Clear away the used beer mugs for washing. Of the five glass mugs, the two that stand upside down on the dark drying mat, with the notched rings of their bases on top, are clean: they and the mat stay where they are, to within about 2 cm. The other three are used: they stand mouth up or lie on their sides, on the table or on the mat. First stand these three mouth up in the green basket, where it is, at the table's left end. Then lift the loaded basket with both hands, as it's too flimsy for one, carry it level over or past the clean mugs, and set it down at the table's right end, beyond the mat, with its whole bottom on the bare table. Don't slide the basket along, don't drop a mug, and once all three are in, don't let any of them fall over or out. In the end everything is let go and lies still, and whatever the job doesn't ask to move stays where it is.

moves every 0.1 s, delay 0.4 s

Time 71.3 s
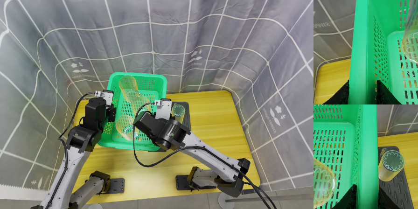C561 R503672330506563578600502491020 L443671344498555584597520490026

R525523491490499503490 L522525487485494505490
R524523492490499504490 L522526487485494506490
R523524493489499503490 L519527487485493506490
R521524494489498503490 L518526488486492506490
R520523495489498504490 L517526488486492506490
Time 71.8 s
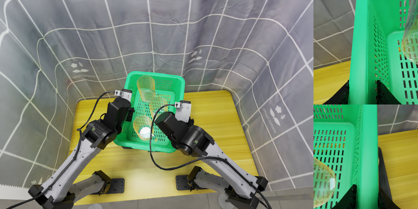C561 R521671327511561578599501486020 L462671345503554584597520484026

R519523497490497504490 L516525489487492507490
R519521499491496505490 L514523490488491507490
R517519502492495506490 L512522492488490508490
R517518505493494506490 L510520493489489508490
R517517508495493506490 L509518494491488508490
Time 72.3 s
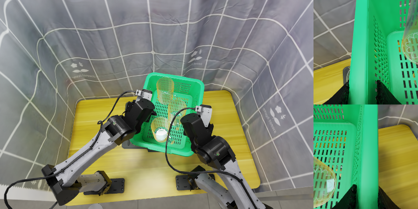C561 R540672322516563576598501478020 L482672344510556583595519476026

R518515511496492506490 L509517495492487508490
R519512514498490505490 L510515496493487507490
R520509516500489505490 L511512498494486507490
R522508518500487505490 L511512498495486506490
R525507520501487506490 L512511498496486506490
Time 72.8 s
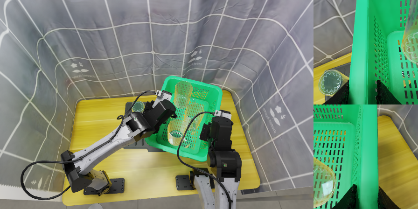C561 R556674316523567571595500469020 L501674343515560579593519468026

R527505519502486505490 L514510497497487505490
R528501518505486504490 L516506497498487505490
R529499517507487503490 L517506497499487504490
R530499516508487502490 L517508498500487503490
R530505516508487501490 L516515497500486502490
